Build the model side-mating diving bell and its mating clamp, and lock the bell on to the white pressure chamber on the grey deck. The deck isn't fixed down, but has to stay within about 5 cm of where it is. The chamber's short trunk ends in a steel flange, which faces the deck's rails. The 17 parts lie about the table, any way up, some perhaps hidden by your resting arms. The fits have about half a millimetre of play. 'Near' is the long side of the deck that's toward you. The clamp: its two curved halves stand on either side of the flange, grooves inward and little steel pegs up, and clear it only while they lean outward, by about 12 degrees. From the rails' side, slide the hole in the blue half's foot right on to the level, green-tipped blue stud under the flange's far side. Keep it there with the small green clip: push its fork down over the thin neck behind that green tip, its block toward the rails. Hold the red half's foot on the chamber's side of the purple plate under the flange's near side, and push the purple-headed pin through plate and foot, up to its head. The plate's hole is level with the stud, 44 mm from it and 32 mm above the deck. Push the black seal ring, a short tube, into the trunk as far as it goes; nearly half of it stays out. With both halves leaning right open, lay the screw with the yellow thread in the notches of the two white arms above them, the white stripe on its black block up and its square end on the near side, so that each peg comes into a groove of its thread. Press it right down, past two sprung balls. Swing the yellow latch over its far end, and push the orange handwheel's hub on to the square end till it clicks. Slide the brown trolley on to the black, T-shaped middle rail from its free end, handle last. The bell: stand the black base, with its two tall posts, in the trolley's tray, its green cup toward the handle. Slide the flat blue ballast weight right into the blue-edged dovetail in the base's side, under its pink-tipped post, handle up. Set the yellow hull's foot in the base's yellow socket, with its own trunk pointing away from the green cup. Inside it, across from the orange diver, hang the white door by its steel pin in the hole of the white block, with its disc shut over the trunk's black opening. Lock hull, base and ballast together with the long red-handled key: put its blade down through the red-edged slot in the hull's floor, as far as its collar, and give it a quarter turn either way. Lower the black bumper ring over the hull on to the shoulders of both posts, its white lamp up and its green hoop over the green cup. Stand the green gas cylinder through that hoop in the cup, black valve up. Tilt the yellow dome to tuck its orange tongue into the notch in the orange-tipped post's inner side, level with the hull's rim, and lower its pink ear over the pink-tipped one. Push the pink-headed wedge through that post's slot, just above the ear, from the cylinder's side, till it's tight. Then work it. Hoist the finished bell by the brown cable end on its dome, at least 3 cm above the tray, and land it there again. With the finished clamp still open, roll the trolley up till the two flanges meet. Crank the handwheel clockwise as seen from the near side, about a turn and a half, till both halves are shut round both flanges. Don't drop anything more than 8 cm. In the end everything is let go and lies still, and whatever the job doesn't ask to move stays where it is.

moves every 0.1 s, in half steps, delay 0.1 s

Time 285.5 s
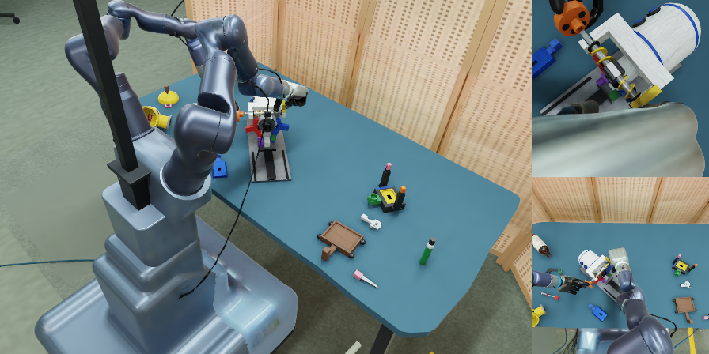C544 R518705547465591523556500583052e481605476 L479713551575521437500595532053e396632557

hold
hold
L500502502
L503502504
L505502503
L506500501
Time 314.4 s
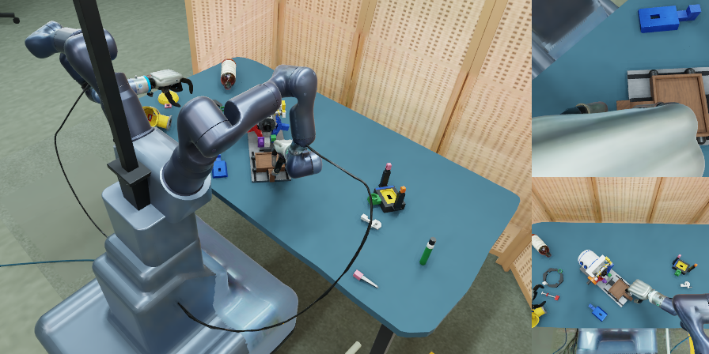C544 R514729501451587500499500600030e521626461 L430717581557582495556466575062e352638536

R571478477502528500500
R561488477500524500500
R563488476500526500500
R567488475500528500500
R562488474500526500500
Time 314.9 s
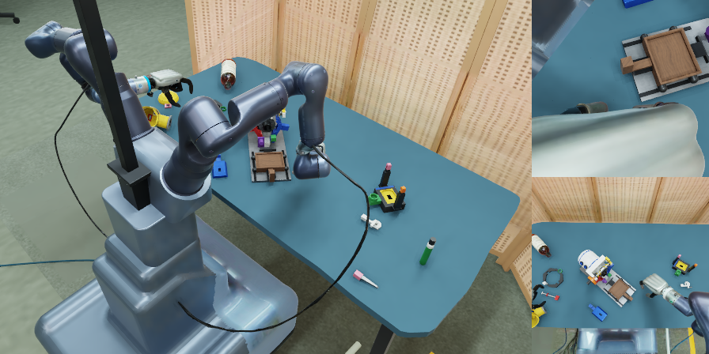C544 R532723494452587513525500597029e527621455 L430717581557582495556466575062e352638536

R562488474500526500500e519486470
R566488473500528500500e518484468
R561490477500526500500
R559490477500524500500
R563488476500526500500
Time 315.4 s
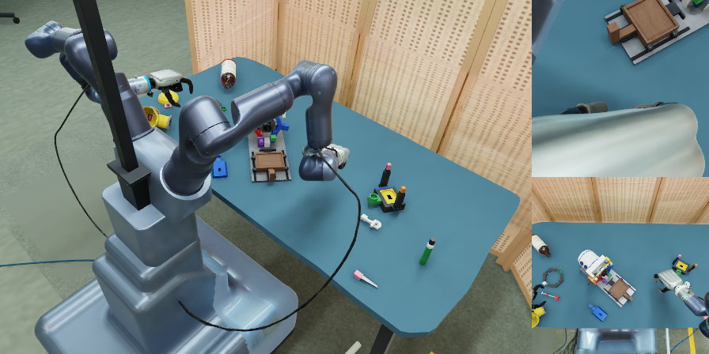C544 R547720489456587522544500590029e530618449 L430717581557582495556466575062e352638536

R563488476500526500500
R565488476500526500500
R568488473500526500500
R565488476500524498500
R565488476500526498500
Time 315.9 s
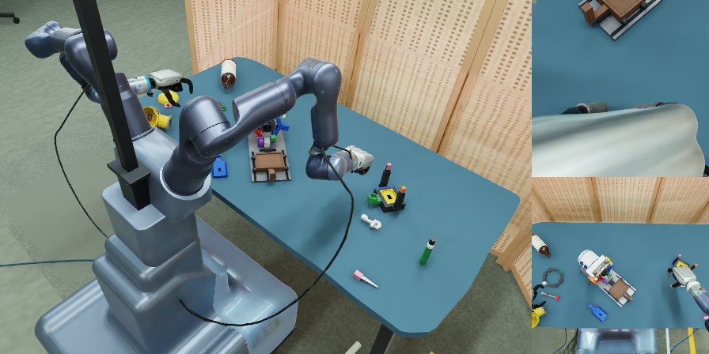C544 R562717483462587532564500577029e531615446 L430717581557582495556466575062e352638536

R567488475500528500500
R563486476500526500500
R561488477500524500500
R565486478500526500500
R563486478500524498500
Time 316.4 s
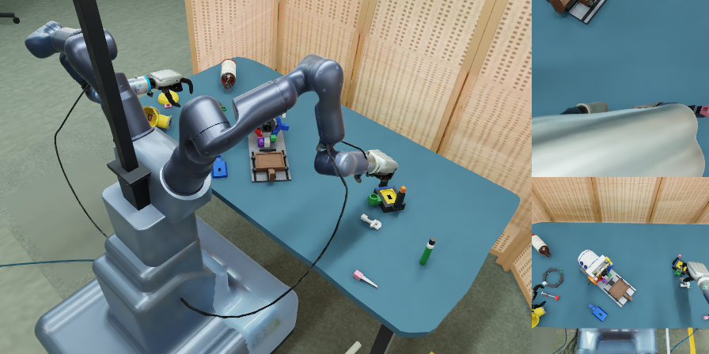C544 R580714476471587540582501558029e532612444 L430717581557582495556466575062e352638536

R561486478500524498500e504490487
R565486478500526500500e504490487
R563488478502526500500
R561490477500526500500
R557492477500524502500
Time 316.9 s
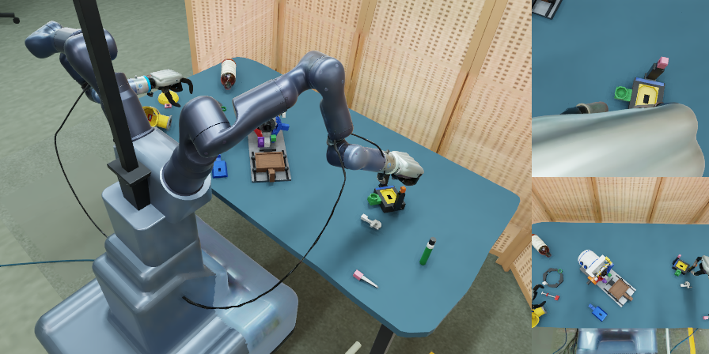C544 R594711471480587545591500540029e532610442 L430717581557582495556466575062e352638536

R550494483500520500500
R532496488500514500500
R523508492500512500500
R524512498500510500500
R522514498498508500500
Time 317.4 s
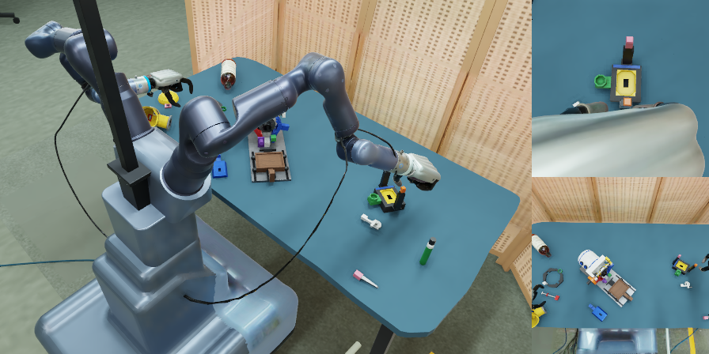C544 R605711468487587548597500526029e532612444 L430717581557582495556466575062e352638536

R515510495500506500500
R506514497
R500516502
R499516506
R501514506
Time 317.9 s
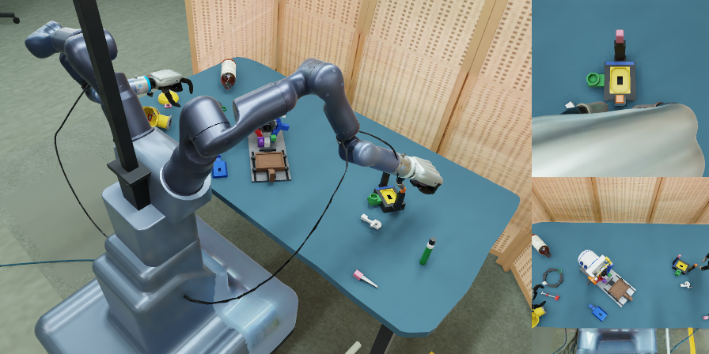C544 R607714468489587548597500523029e532615445 L430717581557582495556466575062e352638536

R501514504
R498510502
R498506500
hold
hold
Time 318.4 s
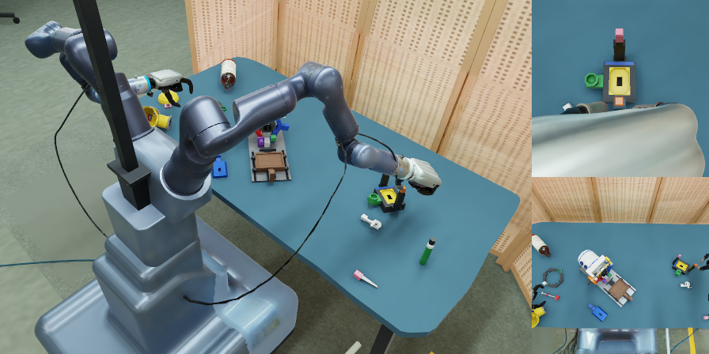C544 R607715468489587549597500523029e532617446 L430717581557582495556466575062e352638536

hold
R499514504
R497522507500502500500
R497520507
R499512506
R501506506
